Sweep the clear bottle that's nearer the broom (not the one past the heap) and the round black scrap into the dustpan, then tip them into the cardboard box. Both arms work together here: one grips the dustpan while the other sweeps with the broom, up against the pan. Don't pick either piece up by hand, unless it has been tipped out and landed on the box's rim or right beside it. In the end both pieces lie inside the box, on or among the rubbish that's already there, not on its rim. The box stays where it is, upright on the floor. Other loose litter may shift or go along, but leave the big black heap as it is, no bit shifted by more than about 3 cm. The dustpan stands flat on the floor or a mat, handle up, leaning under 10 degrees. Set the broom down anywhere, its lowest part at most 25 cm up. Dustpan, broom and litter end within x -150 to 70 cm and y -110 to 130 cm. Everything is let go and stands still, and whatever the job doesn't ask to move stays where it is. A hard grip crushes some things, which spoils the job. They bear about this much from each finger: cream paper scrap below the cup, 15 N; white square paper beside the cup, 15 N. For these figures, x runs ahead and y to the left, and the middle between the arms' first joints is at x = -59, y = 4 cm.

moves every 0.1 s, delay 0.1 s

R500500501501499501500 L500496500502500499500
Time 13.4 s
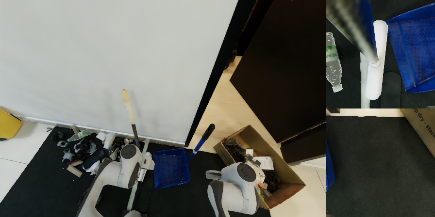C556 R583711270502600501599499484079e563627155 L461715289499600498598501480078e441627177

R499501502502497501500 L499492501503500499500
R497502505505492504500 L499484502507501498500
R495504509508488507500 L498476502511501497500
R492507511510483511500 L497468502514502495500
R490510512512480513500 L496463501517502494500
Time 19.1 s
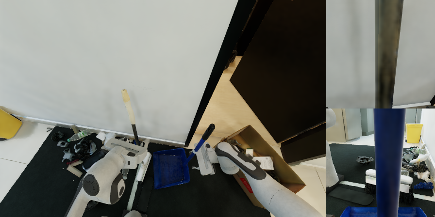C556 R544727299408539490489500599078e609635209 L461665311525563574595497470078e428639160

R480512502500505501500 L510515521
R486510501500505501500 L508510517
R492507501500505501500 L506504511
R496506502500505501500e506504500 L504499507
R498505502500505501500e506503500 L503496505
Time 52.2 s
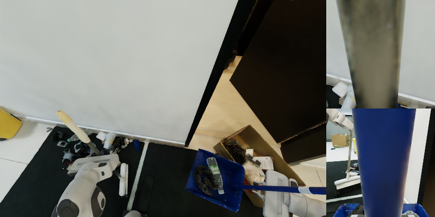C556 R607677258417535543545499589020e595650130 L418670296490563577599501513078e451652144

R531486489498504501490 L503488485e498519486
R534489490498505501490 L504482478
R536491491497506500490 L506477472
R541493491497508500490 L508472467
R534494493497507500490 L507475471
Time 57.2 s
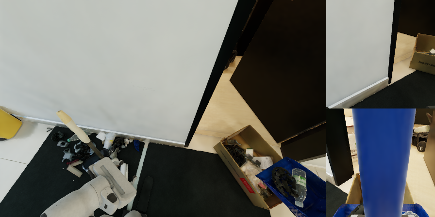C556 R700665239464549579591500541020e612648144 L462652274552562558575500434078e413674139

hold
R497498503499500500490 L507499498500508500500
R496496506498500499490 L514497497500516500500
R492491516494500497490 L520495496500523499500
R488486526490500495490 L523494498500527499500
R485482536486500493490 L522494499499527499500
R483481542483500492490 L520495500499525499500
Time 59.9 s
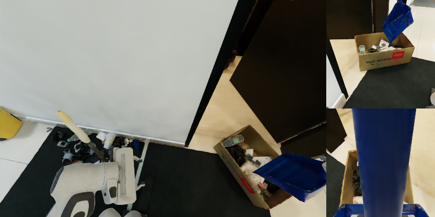C556 R679649287484590540591497542020e604628184 L478649271578561516520500402078e390664162

R498499501494500499490
R498499500495500499490
R499499498496500499490
R500500496496500499490
R501500494496500499490
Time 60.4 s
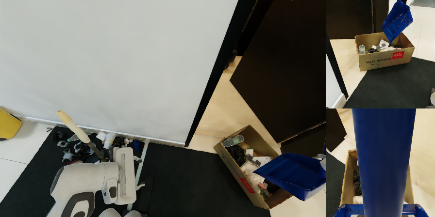C556 R678648289485591538591498542020e604629186 L478649271578561516520500402078e390664162

R501500494496500500490
R501500494496500500490
R501500496
hold
hold
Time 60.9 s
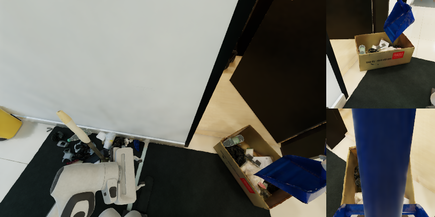C556 R678648287485593535591499542020e604629186 L478649271578561516520500402078e390664162

hold
hold
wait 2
R495502495503499501490
R491503489505498503490
R481506479509495505490
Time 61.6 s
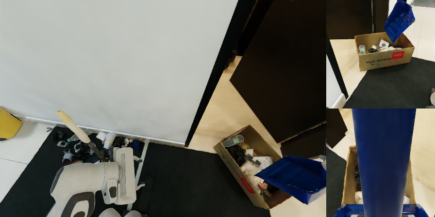C556 R678648287485593534591499542020e603628185 L478649271578561516520500402078e390664162

R474510471512493508490
R477511474513493507490
R475513473515492508490
R471512473518491510490
R466511471520490511490
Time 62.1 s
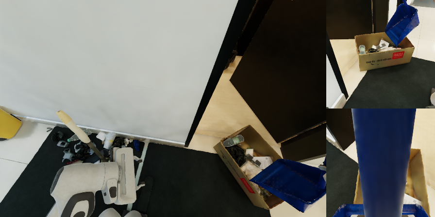C556 R671650276477589539588502547020e599628174 L478649271578561516520500402078e390664162

R463509468522490512490
R460508466523490512490
R458507466523490512490
R454508470523490511490
R450510474522490511490
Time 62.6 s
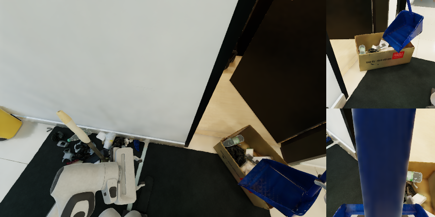C556 R661655263461578549582505557020e599634154 L478649271578561516520500402078e390664162

R451509479520491509490
R448512487518490508490
R445513494516490508490
R443515499514490507490
R443517503513491507490
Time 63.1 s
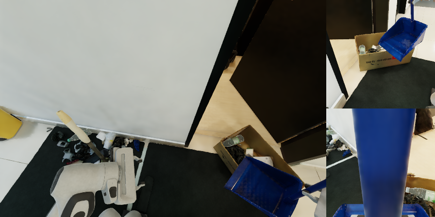C556 R647661256446566553573505568020e598644138 L478649271578561516520500402078e390664162

R443517505512491506490
R444518506511492506490
R454513505510494505490
R454513505510494505490
R453513505510494505490
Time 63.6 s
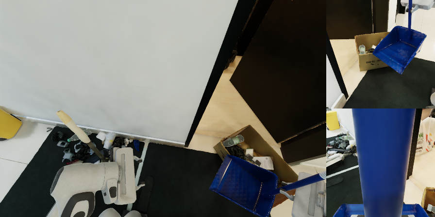C556 R631669258436559548563506577020e599649133 L478649271578561516520500402078e390664162

R449514505510493505490
R456511505510495505490e499520482
R455512505510495505490e501520483
R454514506510494506490
R450516507510493507490
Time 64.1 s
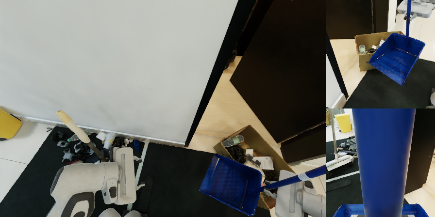C556 R618676259429555543555505583020e600653130 L478649271578561516520500402078e390664162

R457511507509494506490
R460517506509495506490
R463522506508496506490
R462528505508497506490
R466534504508498506490
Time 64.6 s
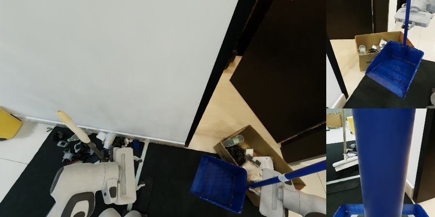C556 R605685261423552538547504588020e602655129 L478649271578561516521500402078e390664162

R469538503508499505490
R473541502507500505490
R479531502506501504490
R482532502506501502490
R483536502505502501490
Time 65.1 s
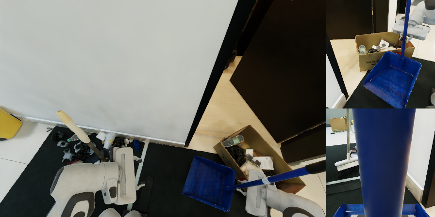C556 R597699261420547537544504590020e603657128 L478649271578561516521500402078e390664162

R483543502505502500490
R484537502504501500490
R484539502503501499490
R485541502503501499490
R486540502503501499490
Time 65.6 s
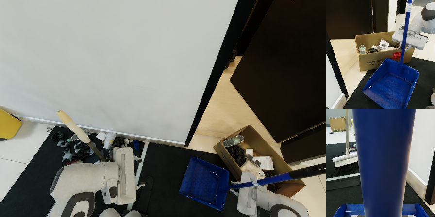C556 R594713261420546538544503590020e605657130 L478649271577561516521500402078e390664162

R487540502503501499490
R488538502503501499490
R490530502503501499490
R492524501503501499490
R493515501503501499490
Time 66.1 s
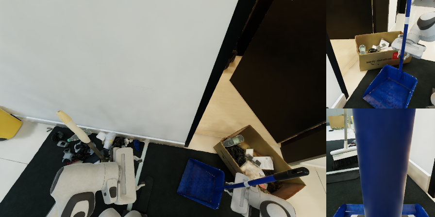C556 R592727261419545538544503590020e609655134 L478649271577561516521500402078e390664162

R494510501503501499490
R494506501503502499490
R494504501503502499490
R494504502502502498540
R493503502502502498540
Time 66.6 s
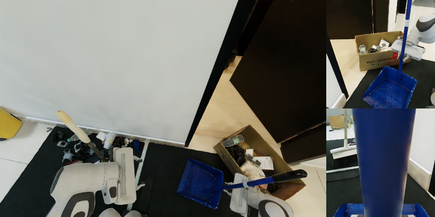C556 R592729261419545538544503590022e611655135 L478649271577561516521500402078e390664162

R493503502502501498540
R493503501502501499532
R494501500502500499515
R496500500501500500508
hold
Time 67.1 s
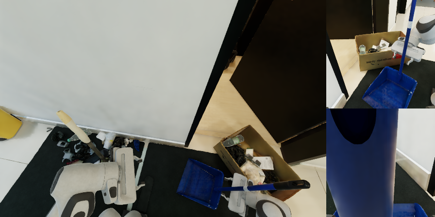C556 R590730261420546540545501589077e611655135 L478649271577561516521500402078e390664162

hold
R501498500
R501498500
R501498500
R501498500
R502497499
R505493498
R509488496
R518474491
R527461485
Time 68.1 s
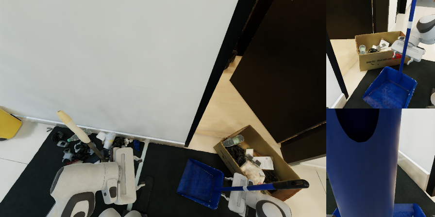C556 R591729261421546540545499589077e609655134 L478649271577561516521500402078e390664162

R527461485
R523467486
R512480490
R504489494498500503500
R500494496498499503500
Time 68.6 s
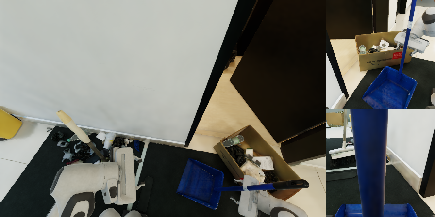C556 R599719258422546542546498589077e602656129 L478649271577561516521500402078e390664162

R499496496498499503500
R499496496498499502500
R500496496497499502500
R501497497498499502500
R502498498
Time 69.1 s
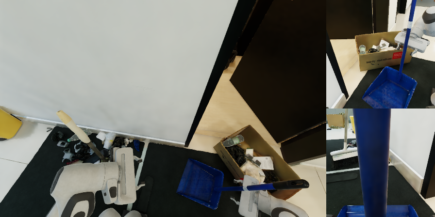C556 R598718257421546541545499589077e602656128 L478649271577561516521500402078e390664162

R502499499
hold
hold
hold
hold
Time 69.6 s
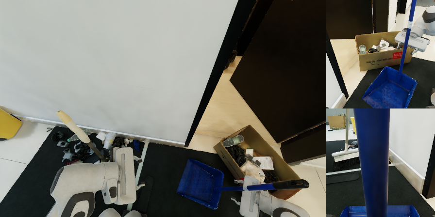C556 R599717257420545540545500589077e602656128 L478649271577561516521500402078e390664162

hold
hold
hold
hold
hold
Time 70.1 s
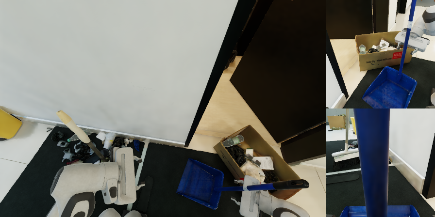C556 R599717257420545540545500589077e602656128 L478649271577561516521500402078e390664162

hold
hold
hold
hold
hold
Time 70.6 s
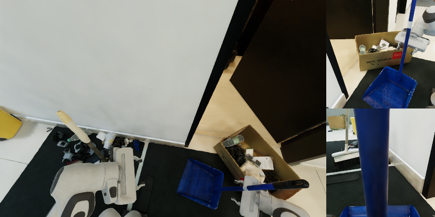C556 R599717257420545540545501589077e602657128 L478649271577561516521500402078e390664162

done
